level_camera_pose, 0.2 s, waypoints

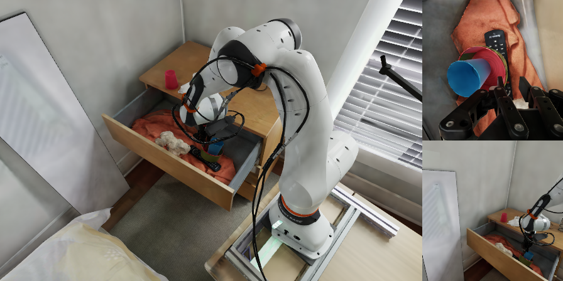R -24 947 731, 0 99 -14, -76 -9 -64, 30. Camera 888, 0 78 62, 100 0 0
R494737433500599486424491436030

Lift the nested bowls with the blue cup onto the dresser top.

R493740436498599486424490436030
